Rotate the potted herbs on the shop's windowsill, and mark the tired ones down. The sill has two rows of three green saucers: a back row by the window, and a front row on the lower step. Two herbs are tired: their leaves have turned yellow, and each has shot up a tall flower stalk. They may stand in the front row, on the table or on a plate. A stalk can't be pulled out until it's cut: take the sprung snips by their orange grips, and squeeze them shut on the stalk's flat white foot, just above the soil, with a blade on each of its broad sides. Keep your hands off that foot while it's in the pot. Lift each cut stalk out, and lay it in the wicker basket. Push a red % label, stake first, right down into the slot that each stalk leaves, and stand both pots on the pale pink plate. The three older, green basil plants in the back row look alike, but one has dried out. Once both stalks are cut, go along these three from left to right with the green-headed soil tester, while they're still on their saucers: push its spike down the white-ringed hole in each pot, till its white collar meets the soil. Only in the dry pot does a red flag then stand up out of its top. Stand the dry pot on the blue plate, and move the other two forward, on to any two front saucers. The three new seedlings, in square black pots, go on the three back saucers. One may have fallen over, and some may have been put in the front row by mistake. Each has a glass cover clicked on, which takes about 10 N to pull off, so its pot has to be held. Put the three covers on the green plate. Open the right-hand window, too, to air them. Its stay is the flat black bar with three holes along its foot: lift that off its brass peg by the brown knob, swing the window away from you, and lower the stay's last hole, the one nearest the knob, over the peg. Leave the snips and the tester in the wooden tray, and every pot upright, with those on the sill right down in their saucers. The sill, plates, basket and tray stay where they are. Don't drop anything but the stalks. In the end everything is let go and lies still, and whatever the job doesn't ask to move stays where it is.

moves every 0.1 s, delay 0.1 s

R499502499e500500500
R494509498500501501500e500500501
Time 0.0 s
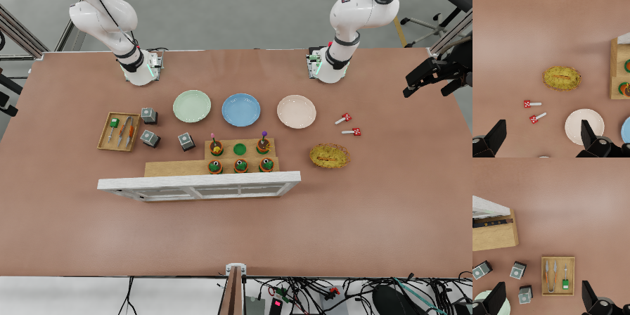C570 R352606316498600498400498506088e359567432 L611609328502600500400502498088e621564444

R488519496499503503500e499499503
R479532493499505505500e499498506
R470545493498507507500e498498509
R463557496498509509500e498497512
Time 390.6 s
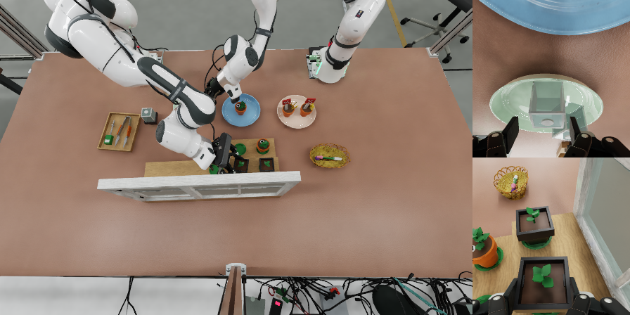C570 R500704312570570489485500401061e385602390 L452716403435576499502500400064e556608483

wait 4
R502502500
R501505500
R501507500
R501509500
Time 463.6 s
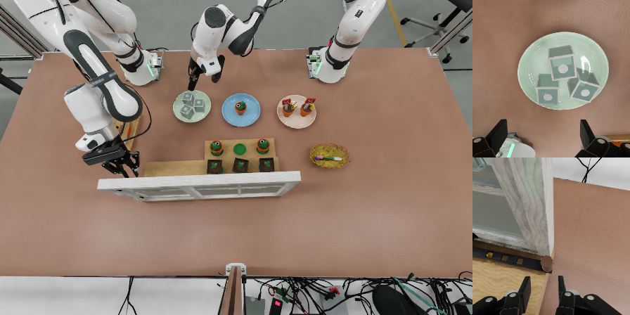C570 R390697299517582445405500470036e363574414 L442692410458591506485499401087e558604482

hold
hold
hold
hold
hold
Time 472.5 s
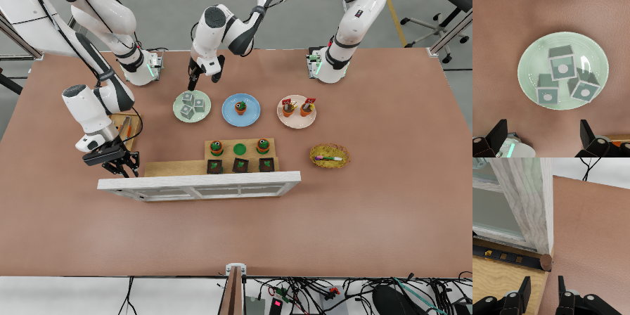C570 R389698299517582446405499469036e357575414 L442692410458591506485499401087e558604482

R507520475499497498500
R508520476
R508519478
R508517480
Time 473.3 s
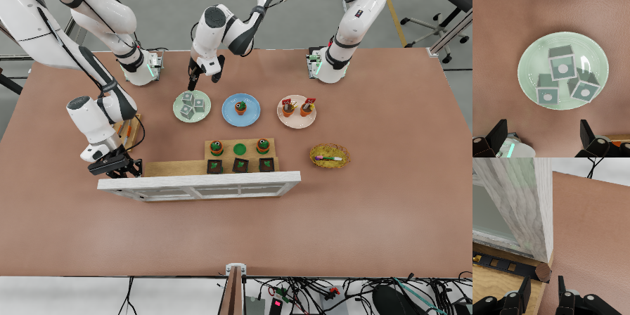C570 R391704293518583447406499466036e357580406 L442692410458591506485499401087e558604482

R507513483
R507512484
R506511486
R506509487
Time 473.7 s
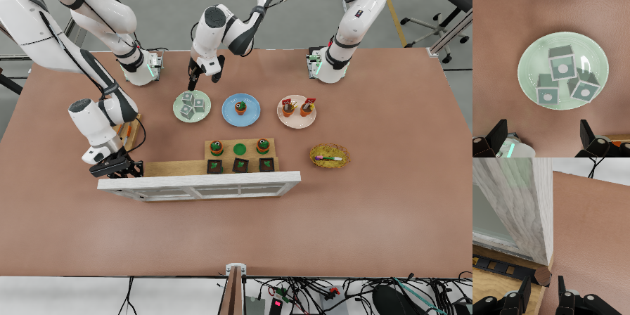C570 R391706292518583447406499466036e357581405 L442692410458591506485499401087e558604482

R506508488
R506507488
R506507488
R505508490
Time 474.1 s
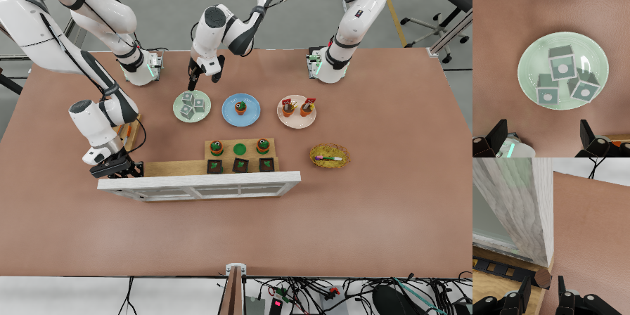C570 R392706291519582446406499466036e357582404 L442692410458591506485499401087e558604482

R503507492
R501504495
R500500498
R500497500
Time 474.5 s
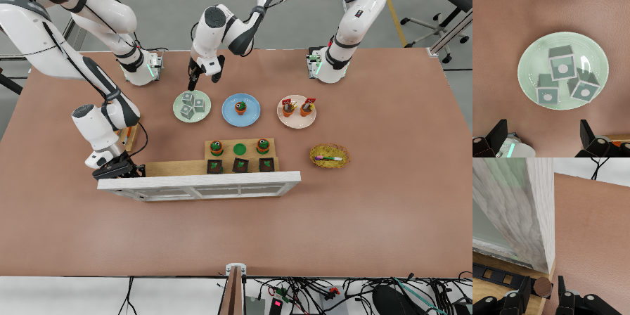C570 R393709288520581446406500466036e357584401 L442692410458591506485499401087e558604482

R499496502
R499497503
R499497503
R499497503
R499497503
R499497503
R500497504
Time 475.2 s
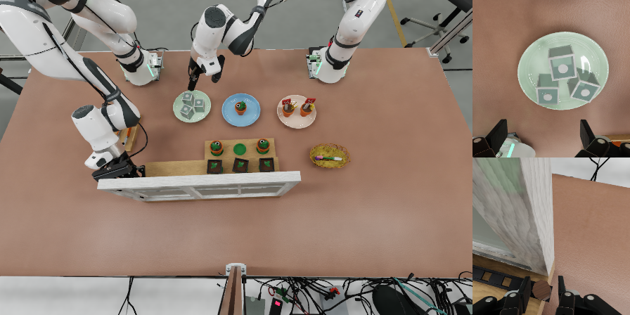C570 R393709288520581445406500466036e357584400 L442692410458591506485499401087e558604482

R500498504
R500500505
R500501505
R500501505
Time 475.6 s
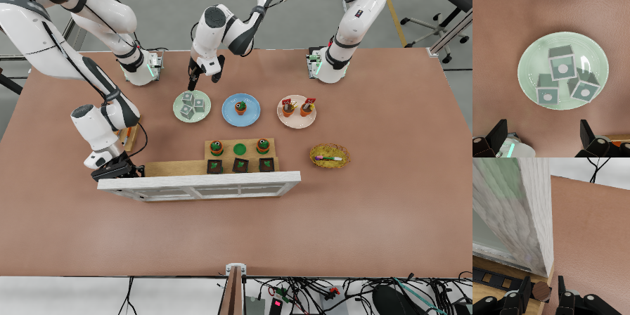C570 R393708288520581445406500466036e357584401 L442692410458591506485499401087e558604482

R500501503
hold
hold
hold
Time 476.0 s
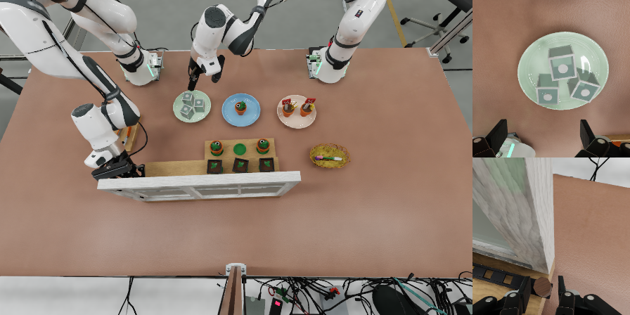C570 R392708289520581445406500466036e357584401 L442692410458591506485499401087e558604482

R500500500501500500471
R500500500501500500471
R500500499500500500472
R500499499500500500487
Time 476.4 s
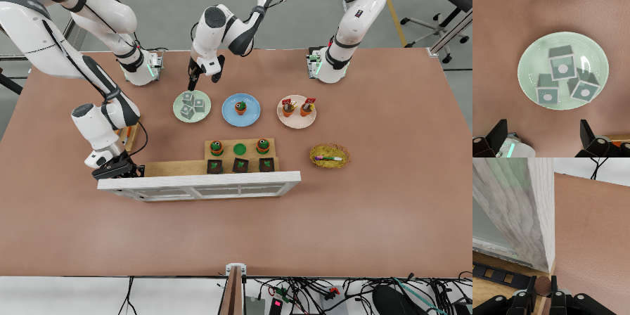C570 R393708289520582446406500466020e358583401 L442692410458591506485499401087e558604482

R500500499500500500487
R500500499500500500487
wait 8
R501492499499500505490
R502485500499500510490
R503479500499500515490
R505473500498500517490
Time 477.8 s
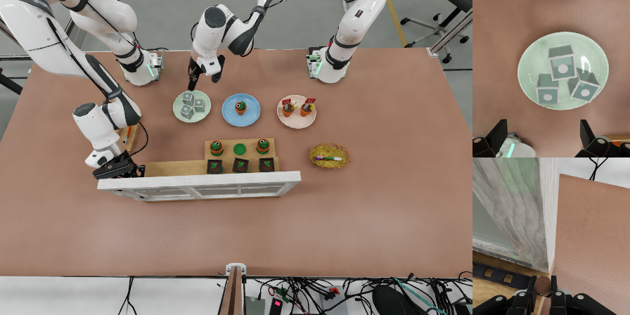C570 R393707289516583446406496466020e362582403 L442692410458591506485499401087e558604482

R506472501498501516490
R507474502498502515490
R506482504498507510490
R506489506498512506490
